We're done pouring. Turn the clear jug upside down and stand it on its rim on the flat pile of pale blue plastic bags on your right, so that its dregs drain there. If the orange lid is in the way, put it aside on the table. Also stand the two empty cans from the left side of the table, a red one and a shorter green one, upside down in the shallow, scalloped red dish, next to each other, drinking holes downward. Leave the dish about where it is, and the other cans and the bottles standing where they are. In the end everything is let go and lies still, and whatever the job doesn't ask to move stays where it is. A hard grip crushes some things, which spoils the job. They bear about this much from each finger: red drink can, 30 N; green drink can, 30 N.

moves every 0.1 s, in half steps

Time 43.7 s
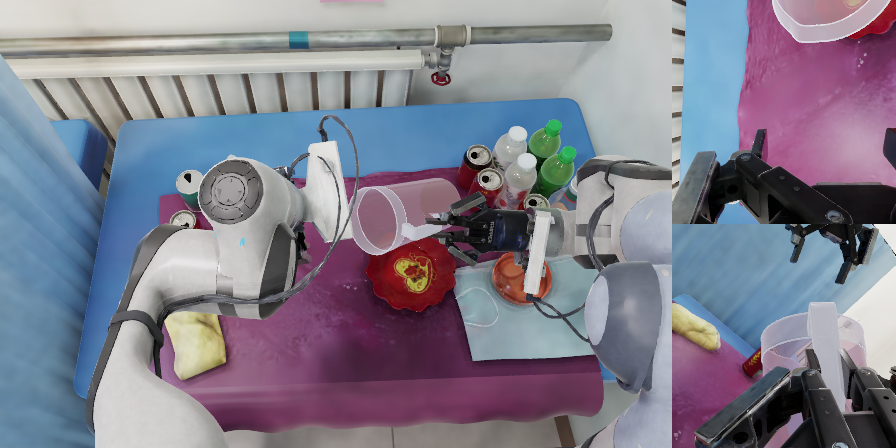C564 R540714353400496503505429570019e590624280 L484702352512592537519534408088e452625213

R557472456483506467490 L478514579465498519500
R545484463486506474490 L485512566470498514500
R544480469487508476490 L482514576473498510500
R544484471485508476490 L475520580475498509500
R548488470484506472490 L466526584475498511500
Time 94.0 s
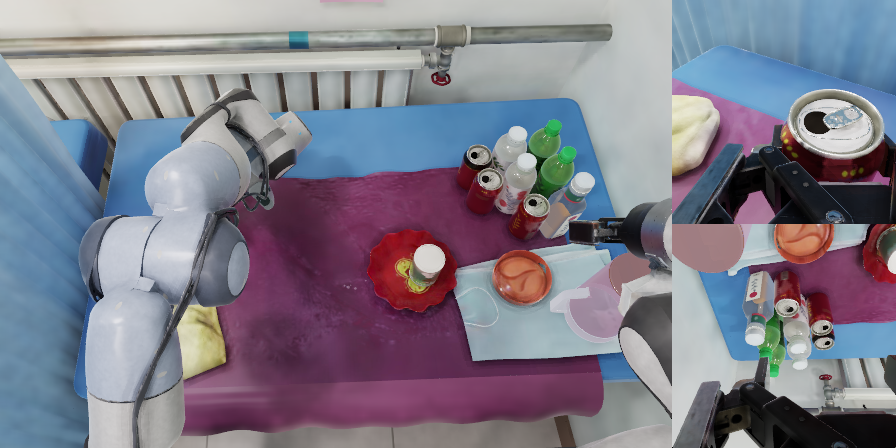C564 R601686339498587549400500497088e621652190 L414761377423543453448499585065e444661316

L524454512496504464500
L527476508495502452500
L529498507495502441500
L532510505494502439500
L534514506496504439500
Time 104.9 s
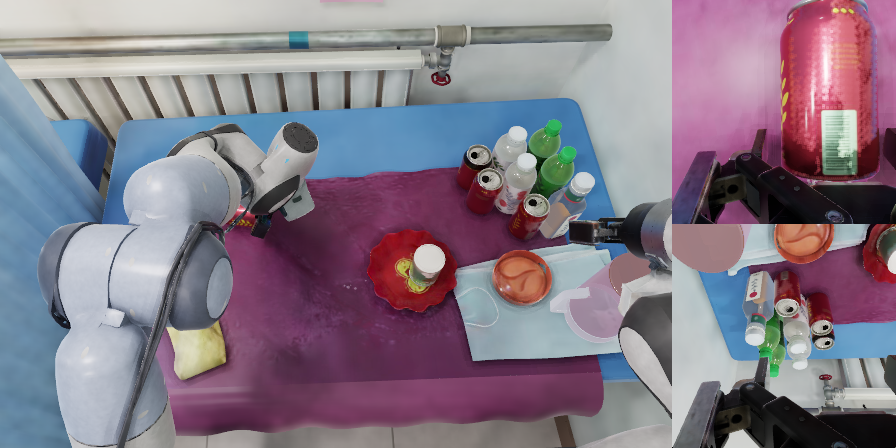C564 R601686339498587549400500497088e621652190 L453780393465594503515502599088e444644304

L491502504505498505500
L494504501
L496504499
L499504498
L499504498
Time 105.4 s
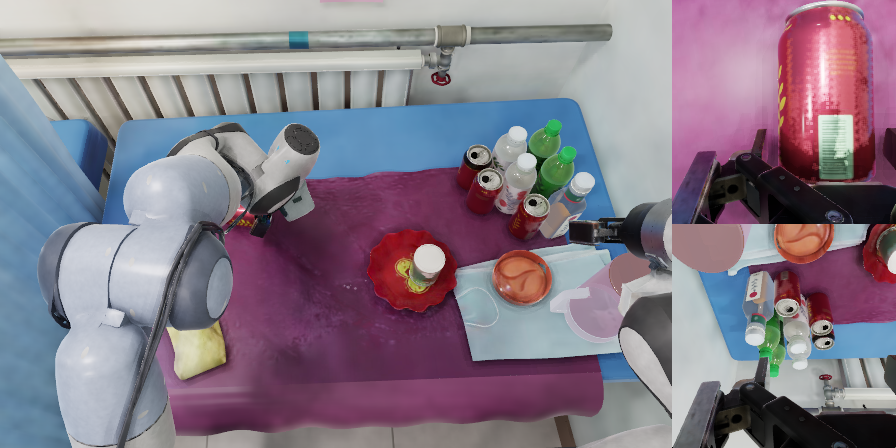C564 R601686339498587549400500497088e621652190 L453780394464593505514500599088e444644304

L499504498
L499504498
L499506498
L499506496
L501504496
L501504496
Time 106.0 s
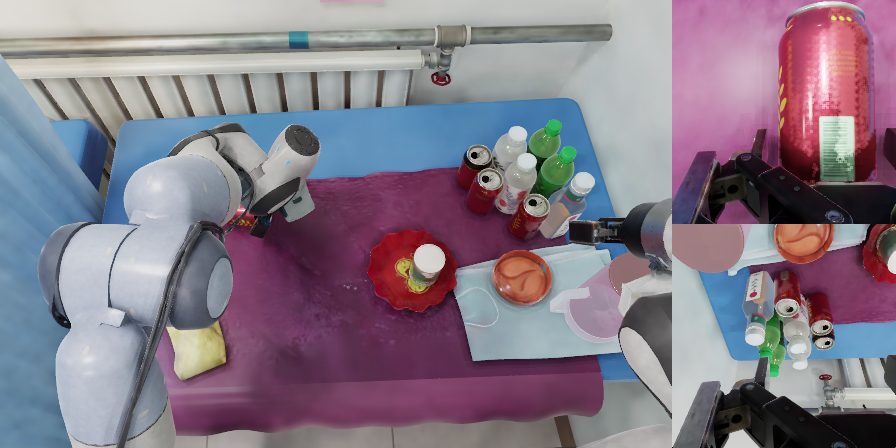C564 R601686339498587549400500497088e621652190 L452780394463593505514500599088e444645305

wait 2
L499506498
L497510497
L497512497
L496512499
L498508500
L500504502
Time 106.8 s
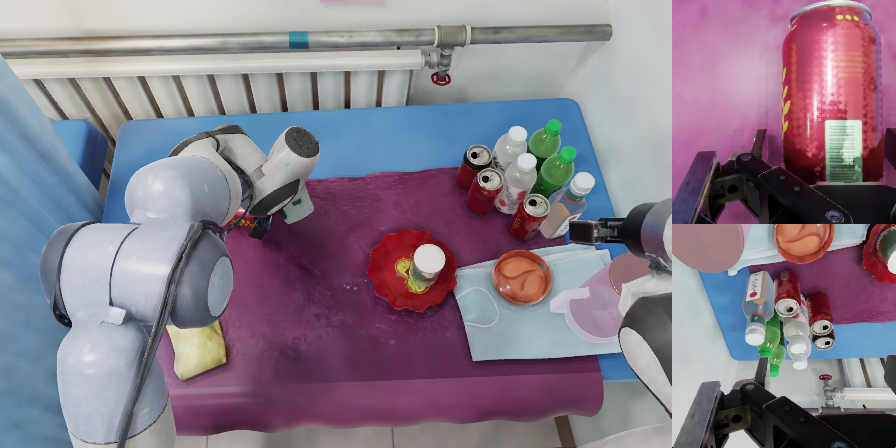C564 R601686339498587549400500497088e621652190 L452782393462593504514501599088e444645305

L501502502502502499476
L501502502502502499476
L501502502500500498477
L503502503500500498494
L504504501
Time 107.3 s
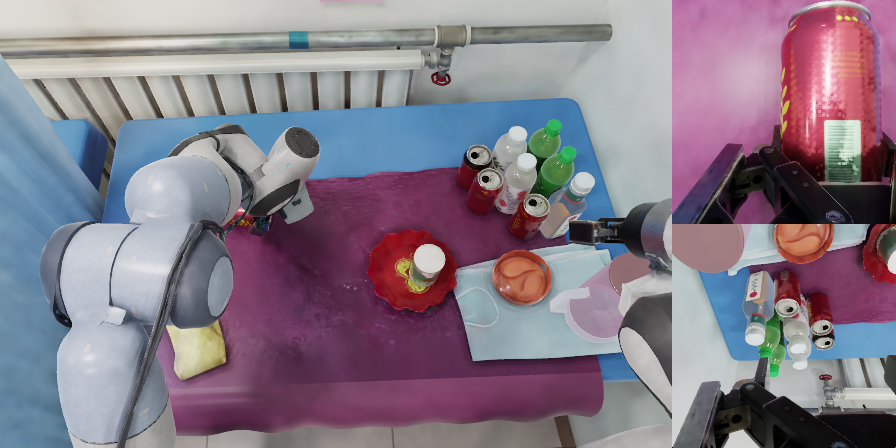C564 R601686339498587549400500497088e621652190 L452782393462592505514501599065e444645305

L502504500
L502504500
L504504501
L504504501
L504504501
L502504500
L506478501
L508452502
L508416502
L506382499
L506376493
L505382489
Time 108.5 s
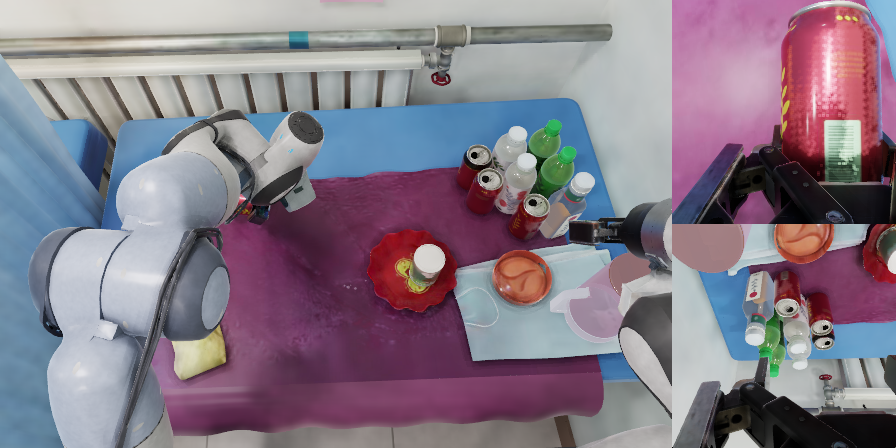C564 R601686339498587549400500497088e621652190 L452768396460592507513498599065e444640300

L502422484495502495500
L500458482494502492500
L503488478494502492500
L503500476492502492500
L505500479492502492500
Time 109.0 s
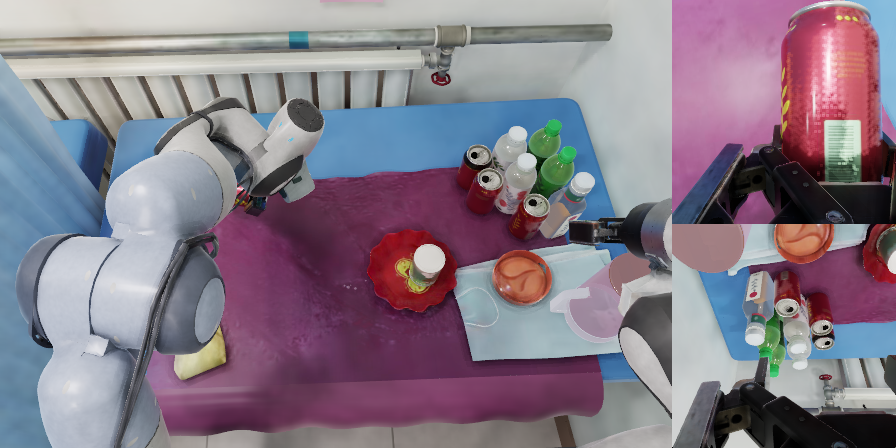C564 R601686339498587549400500497088e621652190 L452761396459591507513498599065e444637297

L506498481494502492500
L506496483494502492500
L506496483494502492500
L506496483494502492500
L506496483494502492500
L506496483494502492500
L503494486496502493500
L500492490497502495500
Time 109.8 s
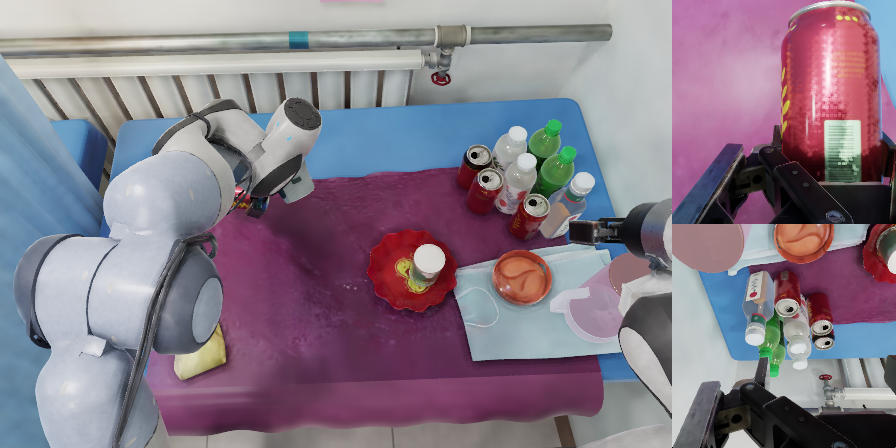C564 R601686339498587549400500497088e621652190 L453762394462592505513500599065e443637296

L497492493
L499494494
L501494494
L503494497
L503494497
L501494496
L501494496
L501494496
L501494496
L500494498
L500494498
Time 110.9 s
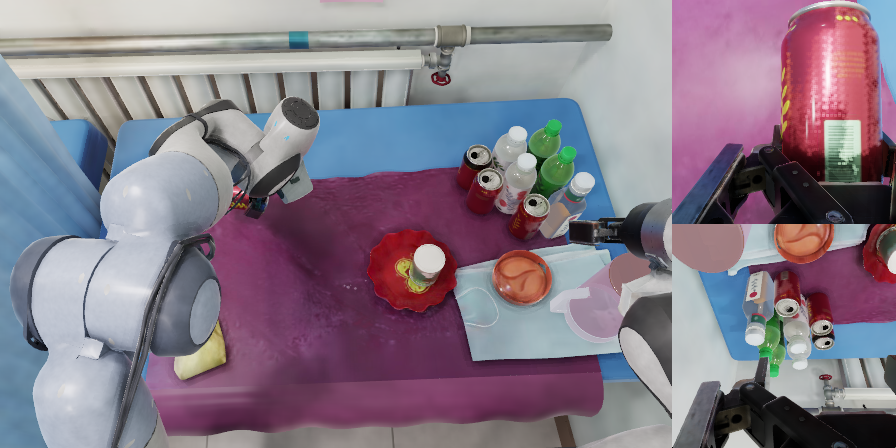C564 R601686339498587549400500497088e621652190 L452761394462593505514500599065e443636296

hold
hold
hold
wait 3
L511498496497502493500
L523496491495502486500
